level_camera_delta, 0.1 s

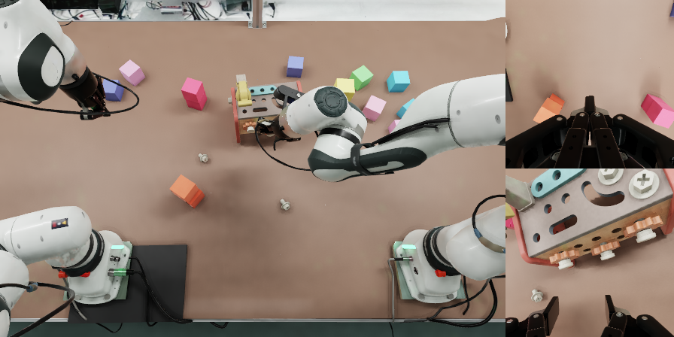R 48 857 429, -33 91 24, 92 37 -16, 57. L -395 699 417, 0 100 0, -1 0 100, 1. Camera 1040, 0 94 35, 100 0 0

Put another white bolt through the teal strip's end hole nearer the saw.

R471516484514475498499 L500500500500500500499
